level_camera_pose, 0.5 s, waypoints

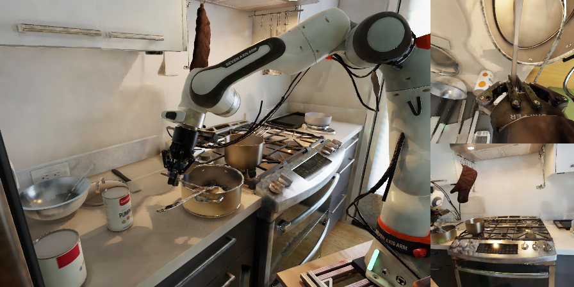R -123 353 675, -24 90 -35, 84 1 -55, 16. Camera 481, 0 33 95, 100 -1 0
R469588419476590465584501445016

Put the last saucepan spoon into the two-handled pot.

R469587419476591465584501445042
